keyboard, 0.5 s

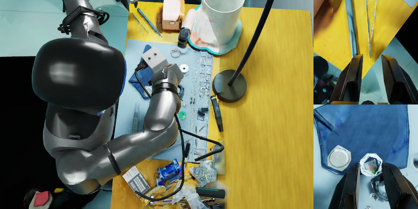R 13 869 320, -15 95 28, 81 -4 59, 25. L -84 865 578, 18 94 -30, -86 0 -52, 22. Camera 915, 0 96 27, 100 0 0

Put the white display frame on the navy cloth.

R> a27 f5 w9 k3 e5 x12
